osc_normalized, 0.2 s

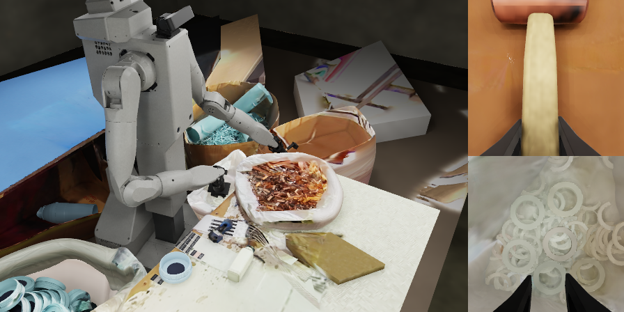R 259 95 -163, -7 38 -92, 99 13 -2, 29. L 487 635 -270, 43 34 -84, 63 -78 1, 30. Camera 886 -1454 1222, -28 78 -56, 94 34 0

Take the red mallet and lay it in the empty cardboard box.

[0.022, 0.003, -0.007, 0.002, 0.002, -0.004, 0.33, 0.005, 0.007, -0.023, -0.012, 0.011, 0.016, 1.00]
